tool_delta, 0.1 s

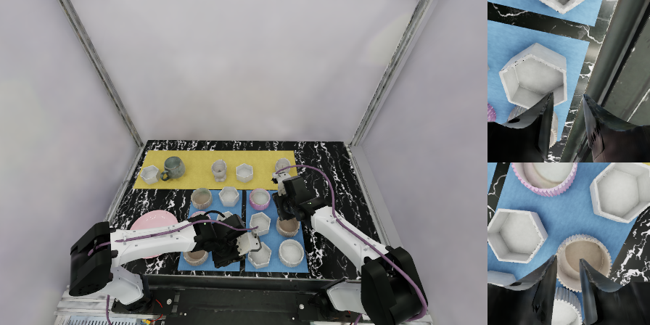R 131 774 415, -24 79 57, 92 0 39, 24. L -79 809 251, 31 95 4, 21 -3 -98, 30. Camera 885, -2 76 65, 100 2 0

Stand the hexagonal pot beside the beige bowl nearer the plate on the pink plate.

R500500500500500500501 L493497530502508500501
